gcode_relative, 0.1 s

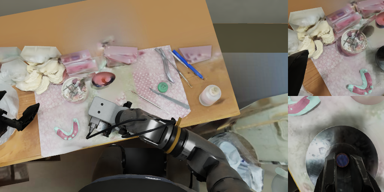R 214 107 39, 19 55 -81, 93 -36 -2, 14. L 225 279 203, 72 -30 -63, -34 -94 6, 82. Camera 99 0 761, 24 0 -97, 0 -100 0

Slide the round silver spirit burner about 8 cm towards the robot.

T1 G91 G1 X-3.7 Y0.2 Z-2.0 A0.2 B0.1 C-0.2 S0.0
